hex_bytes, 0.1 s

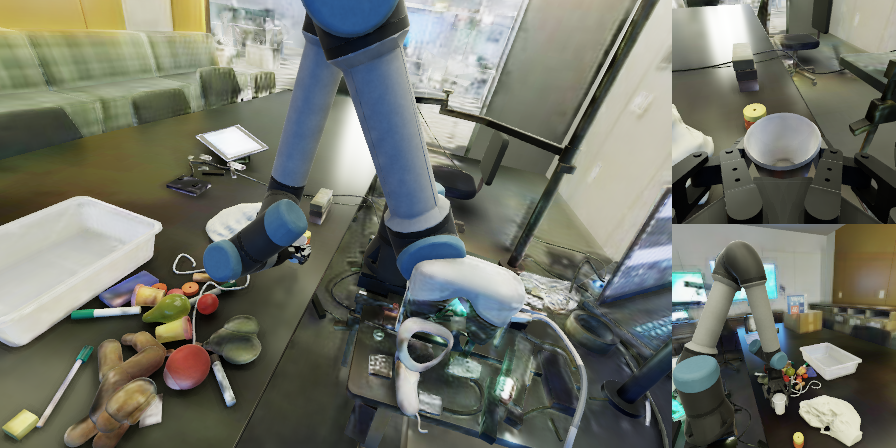R -28 512 697, 43 40 81, 88 2 -47, 49. Camera 592, 8 53 85, 99 -15 0

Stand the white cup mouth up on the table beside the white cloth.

7FF7FC7FF8008008006D6
